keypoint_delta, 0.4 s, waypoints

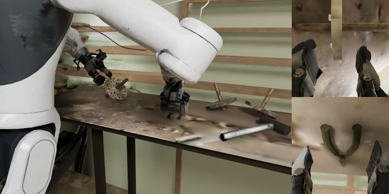R 115 319 887, 11 96 26, -95 2 32, 82. L -193 239 1130, 67 74 1, 67 -61 -42, 52. Camera 343, 0 28 96, 100 0 0

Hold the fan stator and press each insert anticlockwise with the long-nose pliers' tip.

R496441492521499494481500508 L464462499516487490485515509
